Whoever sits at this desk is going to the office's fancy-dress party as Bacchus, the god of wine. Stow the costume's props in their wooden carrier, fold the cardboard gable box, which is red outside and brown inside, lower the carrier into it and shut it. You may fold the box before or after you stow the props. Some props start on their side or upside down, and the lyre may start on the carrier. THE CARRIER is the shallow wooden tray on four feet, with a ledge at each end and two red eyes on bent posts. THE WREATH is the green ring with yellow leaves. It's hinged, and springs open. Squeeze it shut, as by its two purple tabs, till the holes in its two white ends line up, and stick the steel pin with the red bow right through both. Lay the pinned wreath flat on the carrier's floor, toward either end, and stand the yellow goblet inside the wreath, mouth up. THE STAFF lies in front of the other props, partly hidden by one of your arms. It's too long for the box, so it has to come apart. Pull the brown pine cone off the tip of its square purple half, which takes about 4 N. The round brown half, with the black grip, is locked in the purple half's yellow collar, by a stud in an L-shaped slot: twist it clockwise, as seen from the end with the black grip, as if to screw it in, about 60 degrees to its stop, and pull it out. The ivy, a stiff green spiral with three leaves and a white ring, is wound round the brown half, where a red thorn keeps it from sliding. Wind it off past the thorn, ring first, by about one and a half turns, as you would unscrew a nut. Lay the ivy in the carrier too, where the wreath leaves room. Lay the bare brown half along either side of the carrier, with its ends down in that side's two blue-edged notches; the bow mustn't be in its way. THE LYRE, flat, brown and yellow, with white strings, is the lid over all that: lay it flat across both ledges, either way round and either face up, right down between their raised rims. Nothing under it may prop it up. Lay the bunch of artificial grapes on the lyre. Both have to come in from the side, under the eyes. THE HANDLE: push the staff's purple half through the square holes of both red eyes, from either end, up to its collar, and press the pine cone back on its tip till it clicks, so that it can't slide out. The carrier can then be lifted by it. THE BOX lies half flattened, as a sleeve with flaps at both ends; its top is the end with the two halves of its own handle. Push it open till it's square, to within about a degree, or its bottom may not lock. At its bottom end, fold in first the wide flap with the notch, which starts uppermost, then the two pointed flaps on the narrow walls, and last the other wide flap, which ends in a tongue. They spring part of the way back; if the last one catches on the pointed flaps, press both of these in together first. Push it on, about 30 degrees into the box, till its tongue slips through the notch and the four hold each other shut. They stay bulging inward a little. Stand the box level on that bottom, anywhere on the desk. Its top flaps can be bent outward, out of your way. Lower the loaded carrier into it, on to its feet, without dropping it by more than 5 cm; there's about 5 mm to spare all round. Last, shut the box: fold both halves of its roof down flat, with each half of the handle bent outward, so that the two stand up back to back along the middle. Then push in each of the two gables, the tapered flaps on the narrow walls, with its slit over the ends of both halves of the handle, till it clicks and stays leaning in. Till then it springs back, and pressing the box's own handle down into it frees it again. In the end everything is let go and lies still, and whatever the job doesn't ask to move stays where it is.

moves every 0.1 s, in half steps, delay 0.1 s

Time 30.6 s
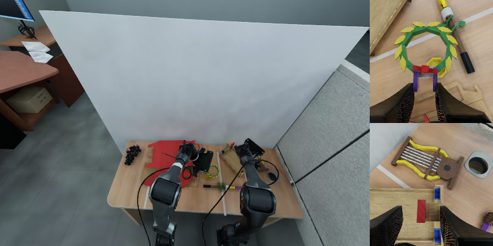C547 R595700365546584529554500416044 L530706354547588505465524409027

R500498500500500500460
R500498500500500500469
R500498500500500500489
R500498500500500500493
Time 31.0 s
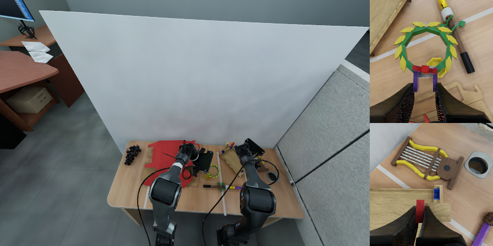C547 R595700365546584529554500416008 L530706354547588505465524409027

R500498500500500500493
R500498500500500500493
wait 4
R502492500500488500493
R502484502500478500493
R502484504500462500493
R498488506500454500493
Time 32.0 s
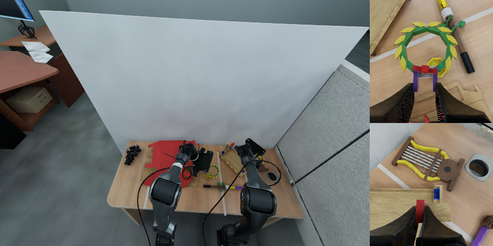C547 R596700364543585531561498421008 L530706354547588505465524409027

R495490512502450500493
R493490515504448500493
R491492517504448500493
R491492517504448500493
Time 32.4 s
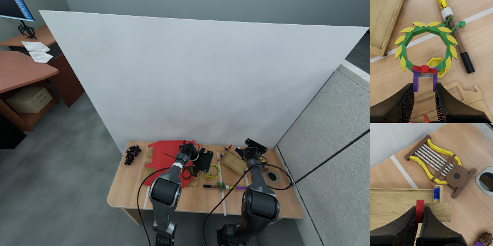C547 R596700366532585541580499440008 L530706354547588505465524409027

R489492519504448500493
R487490519504446500493
R485490519504446500493
R485490521504448500493
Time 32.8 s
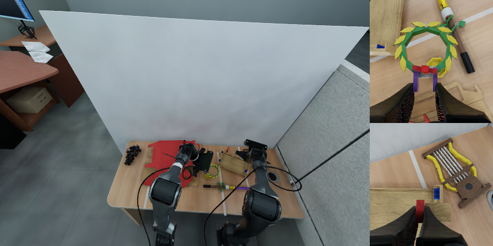C547 R595700367518586548594499465008 L530706354547588505465524409027

R486490525504450500493
R486490525504450500493
R484490525504452500493
R482490523504454502493
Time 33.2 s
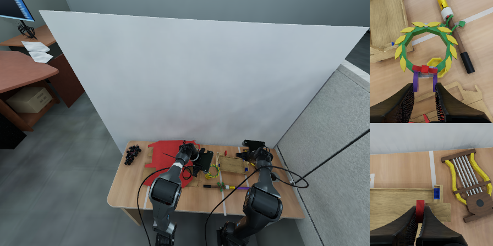C547 R593700370504586551600500492008 L530706354547588505465524409027

R483490519504466502493
R487496515504476502493
R491500513504484502493
R493504513504486502493
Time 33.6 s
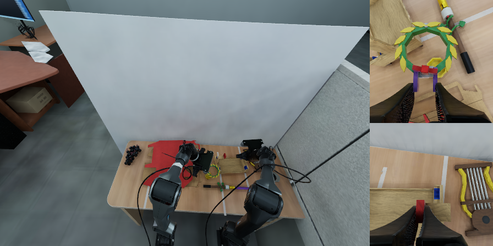C547 R592700372496586552600500508008 L530706354547588505465524409027

R493504509502490502493
R492504507502494502493
R492504505
R492504505
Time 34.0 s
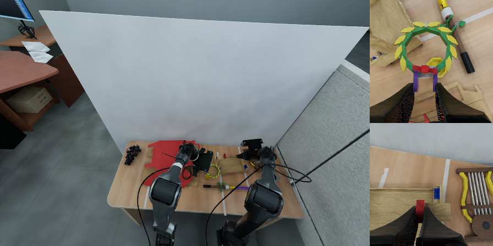C547 R592700372494585553599500512008 L530706354547588505465524409027

R492504503
R492502503
R494502502
R496502502
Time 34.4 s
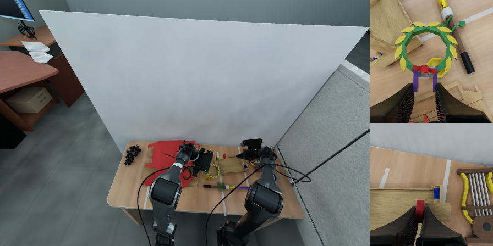C547 R591700373494585553599500512008 L530706354547588505465524409027

hold
R498502500500500502538
R498502500500500502538
R498502500500500500528
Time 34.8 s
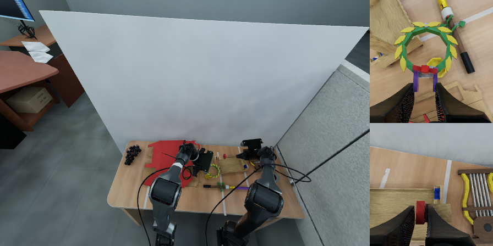C547 R591700373493585553599501512036 L530706354547588505465524409027

R500500498498500500508
hold
hold
hold
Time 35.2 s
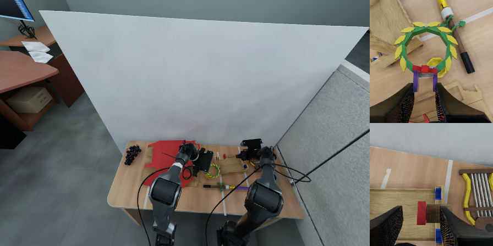C547 R591701373492585553599501513044 L530706354547588505465524409027

hold
hold
hold
hold
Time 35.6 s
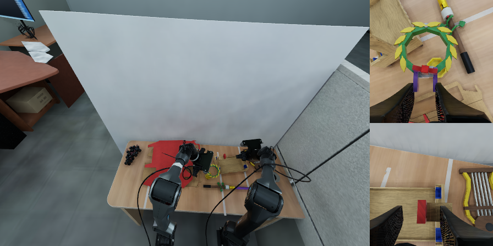C547 R591701373493585552599501513044 L530706354547588505465524409027

hold
R503476488 L514500493496484502490
R504452474 L527498484494468506490
R524436468 L545502479492458507490
R546426471 L553504480494456506490
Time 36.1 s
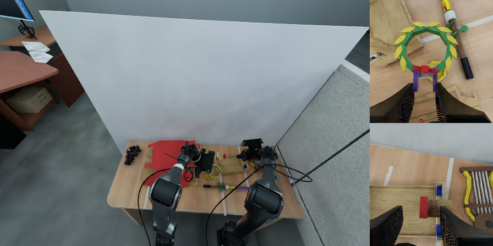C547 R591697370491586551599502513044 L533706351543590508477520405027

R545444479 L539504487496466504490
R555462486 L538504491498468504490
R566478492 L540504491500468504490
R572486495 L542504491500468502490
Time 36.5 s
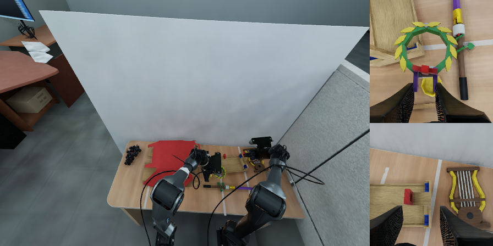C547 R601689368493585552599501512044 L540707349538591514496517401027

R574504497 L542506495500466502490
R574520497 L542506497500466500490
R570526497 L540508501500468500490
R544518499 L544504505500462500490
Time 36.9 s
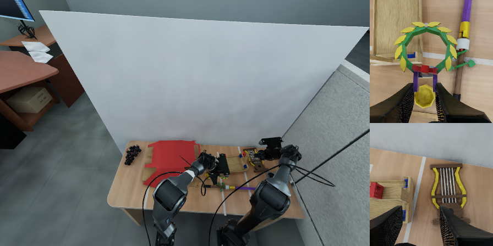C547 R614692367493586551599501512044 L546709346534592519514515402027

R518506501 L549502509502456498490
R502496502 L549500513502452498490
R498494504 L547500515502450496490
R498494504 L543500519504450496490
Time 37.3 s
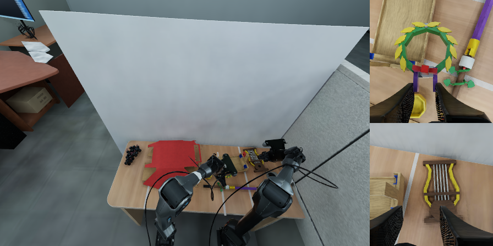C547 R617693367493586551599501512044 L552710347527593526539514409027

R498496502 L539500517504450496490
L535500518504450496490
L531500518504450496490
L529502520504450494490
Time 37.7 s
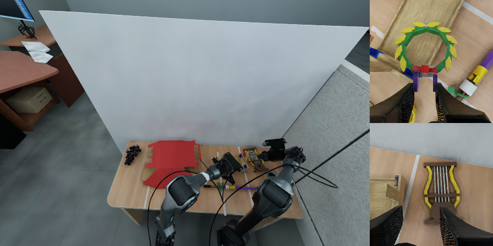C547 R616692367492585552599501513044 L558711349521592534564514424027

L527502520504452494490
L527504518506452494490
L525504518505452492490
L525506516507452491490
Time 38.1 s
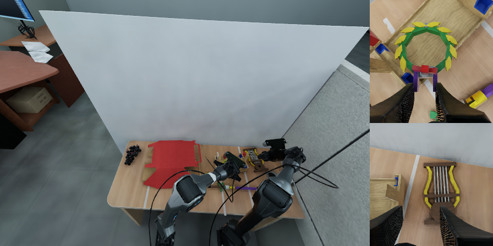C547 R617692367492585552599501513044 L562712351513591540583512445027

L523506518507452491490
L523508516507452491490
L523508514507452491490
L521510513507454491490
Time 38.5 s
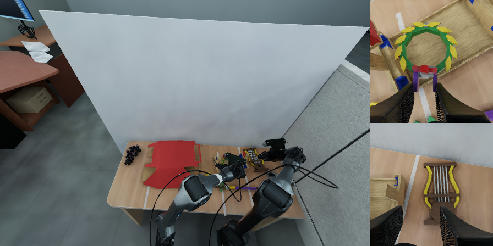C547 R617692367492585552599501513044 L565715353506589545595509471027

L517510511507460491490
L515508509508468493490
L513508507508472495490
L512506505508474495490
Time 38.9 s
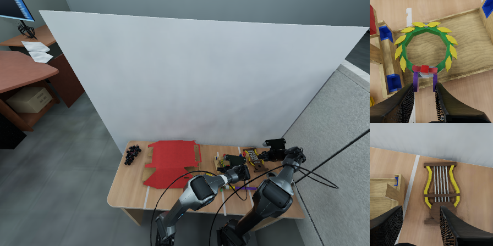C547 R617692367492585552599501513044 L568717354501588548600504491027

L512508505508472495490
L510506505506478496490
L508500505504488498490
L504496504
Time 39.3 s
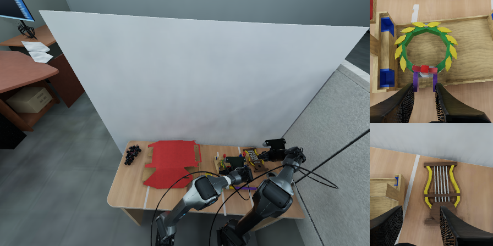C547 R616692367492585552599501513044 L569719354497587549600501505027

L504494504
L504494504
L504494504
L502496502
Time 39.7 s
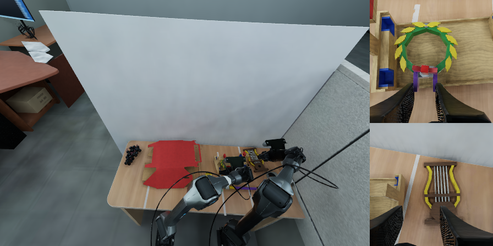C547 R616692367492585552599501513044 L569719355496587549600501506027

hold
hold
hold
hold
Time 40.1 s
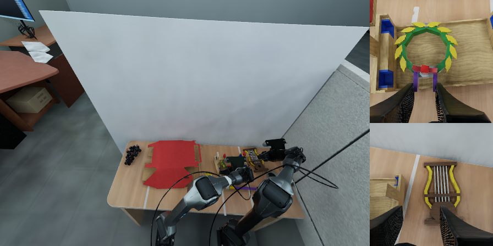C547 R616692367492585552599501513044 L569718355496586550600502505027

L498510506502500500490
L495520508
L495522508504502498490
L493526511
L495524510
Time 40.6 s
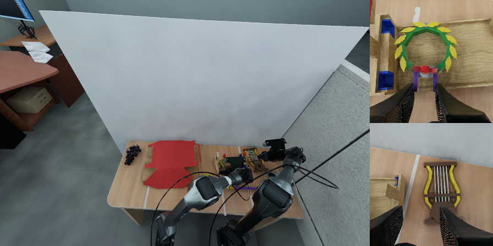C547 R616692367492585552599501513044 L569721355496586552600502505027

L495522512
L493522513
L491518511
L493518509
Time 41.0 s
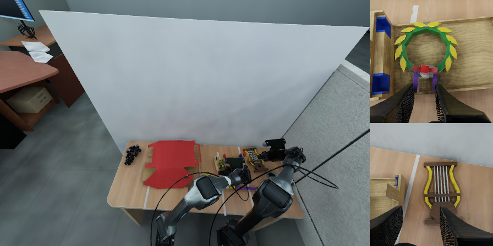C547 R616692367492585552599501513044 L569723357497585552600501504027

L493518509
L494514506
L494512504
L494508504
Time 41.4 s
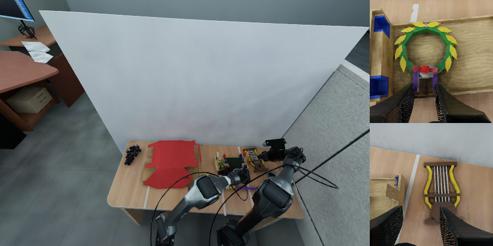C547 R616692367492585552599501513044 L568724357497585552600501504027

L494508504
L494508504
L494508502
L494506502
L498504500
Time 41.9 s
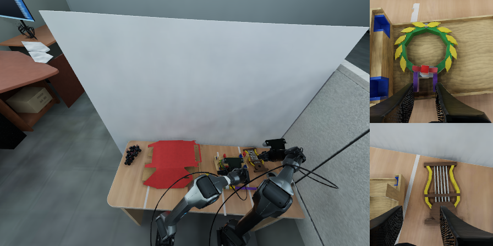C547 R616692367492585552599501513044 L568725358497586552600501504027

hold
hold
hold
L500500500500500500514
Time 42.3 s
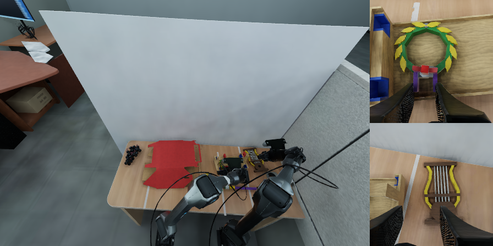C547 R616692367492585552599501513044 L568725358497586552600501504027

L500500500500500500508
hold
hold
hold
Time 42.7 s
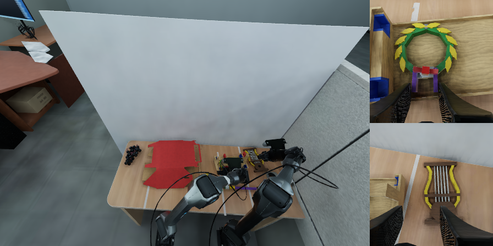C547 R616692367492585552599501513044 L568725358497585552600501504035

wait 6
L499484492
L501468482
L500456474
L500446468
L500460474
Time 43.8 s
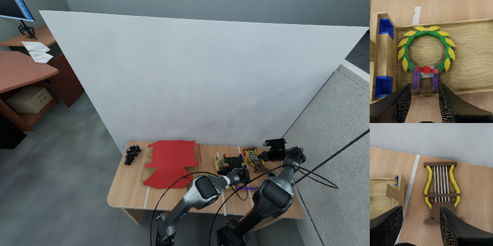C547 R616692367492585552599501513044 L568721356497585552600500504035

L501474482
L503486490
L504488494
L504488494
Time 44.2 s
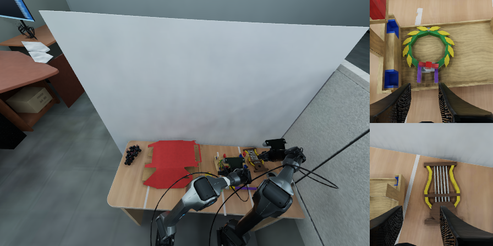C547 R616692367492585552599501513044 L567719355497585552600501505035

L504488494
L504490494
L504492496
L502496498
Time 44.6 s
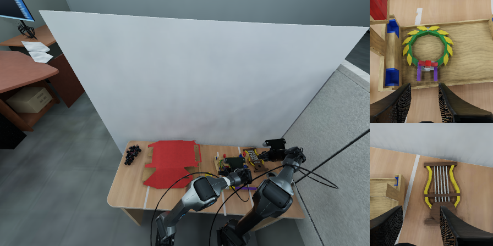C547 R616692367492585552599501513044 L568718354497585552600501504035

hold
hold
L478484503500512494520
L456468505499526488520
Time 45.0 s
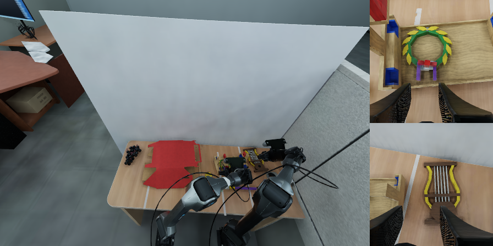C547 R616692367492585552599501513044 L567717353498585552600501503043

L434470504499536482510
L424480509499540480500
L420500503501542480500
L420512495503542480500
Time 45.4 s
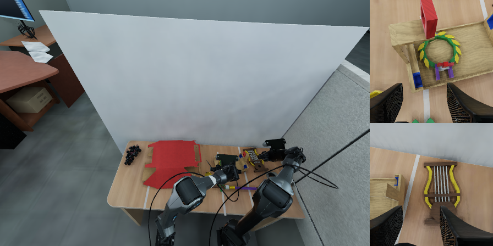C547 R616692367492585552599501513044 L555711354517585549598491483054

L447514494503530484500
L449518489507528482500
L449522485511526479500
L455520487511522483500
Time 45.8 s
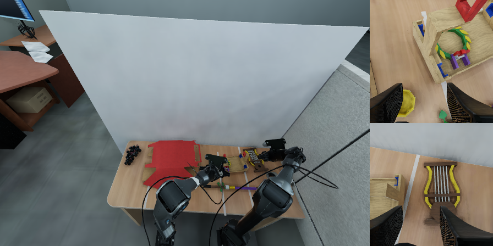C547 R616692367492585552599501513044 L544714352533582547592482465054

L459520487515516485500
L465518488519510487500
L471516488519508487500
L475516490515506489500
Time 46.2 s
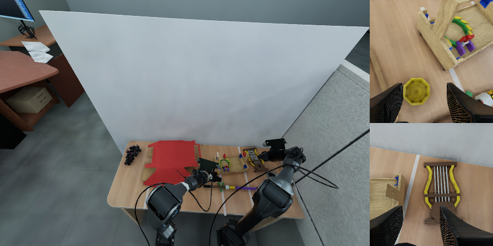C547 R616692367492585552599501513044 L538717349542576549588479457054

L488508495516500497500
L494508494516500499500
L494506496514494501500
L488510497514492503500
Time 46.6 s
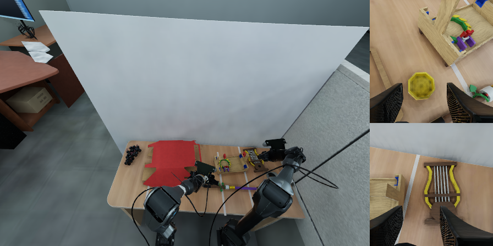C547 R616692367492585552599501513044 L537718347546572553586479454054

L488514497517490507500
L490516495519490511500
L490518495519490515500
L488522497521482521500
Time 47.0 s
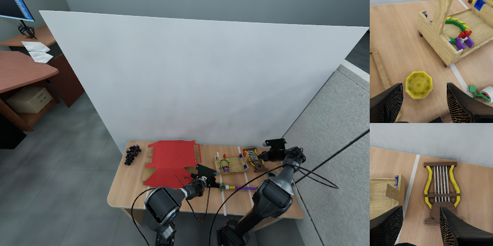C547 R616692367492585552599501513044 L537718346542568560588486455054

L486522499524478528500
L482518503518482523500
L480512507511486515500
L487506509507492508500
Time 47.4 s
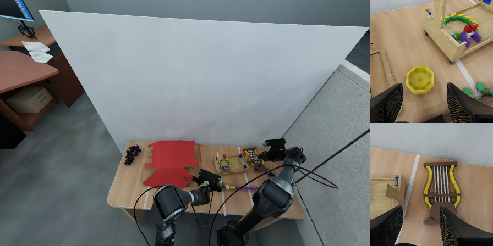C547 R616692367492585552599501513044 L537721345530566569592499461054

L491504509504496504500
L492504507
L492504507
L492504507
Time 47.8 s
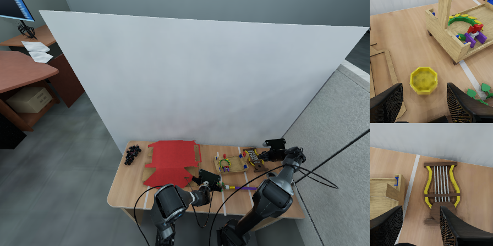C547 R616692367492585552599501513044 L536721345529565570592500462054

L494502504
L496502502
hold
hold
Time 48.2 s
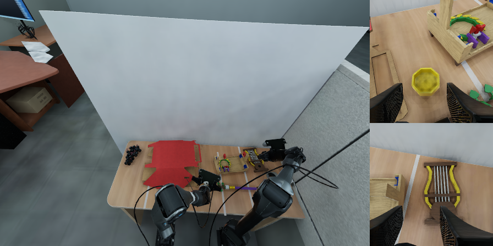C547 R616692367492585552599501513044 L536721346529564571592501462054

hold
L503512510
L505522518
L507524522
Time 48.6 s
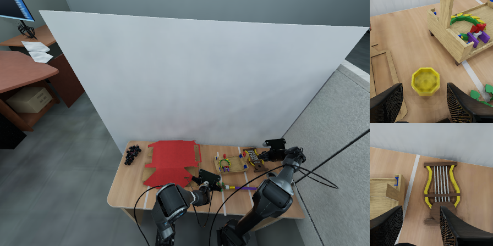C547 R616692367492585552599501513044 L536723346528565570592502462054

L509510517
L511504517
L511504517
L511506519
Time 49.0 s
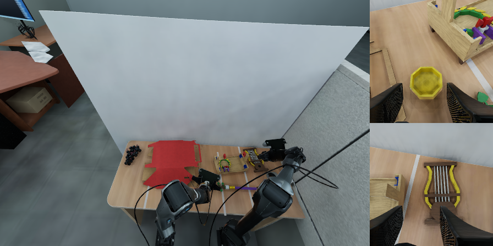C547 R616692367492585552599501513044 L537726349528566570592502461054

L511506519
L509504517
L509504517
L509502513
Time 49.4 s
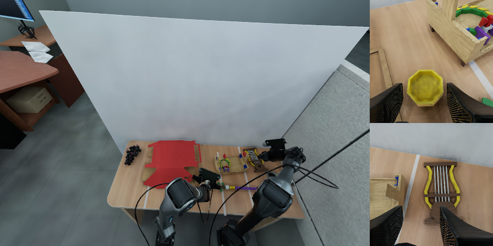C547 R616692367492585552599501513044 L537728351528566570592502461054

L507498512
L505494508
L504494506
L504494506
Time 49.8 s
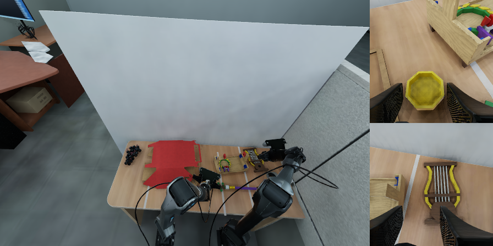C547 R616692367492585552599501513044 L538729351528566570592502461054

L504494506
L504494506
L502496504
hold
